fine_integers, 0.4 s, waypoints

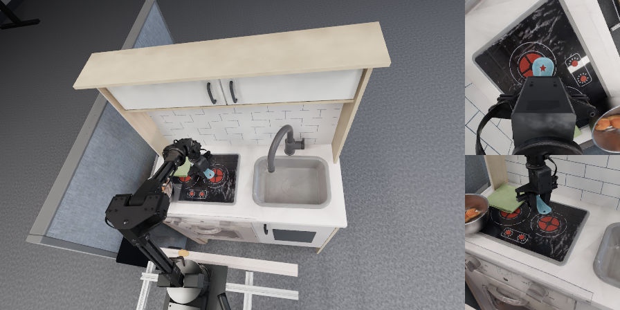R 326 27 67, 0 0 -100, -85 53 -1, 22. Camera 9 -250 746, 47 24 -85, 14 -97 -19
32585,2701,6731,-15304,27423,-82,2161

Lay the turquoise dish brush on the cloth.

34732,9670,6440,-14085,28194,-22,0
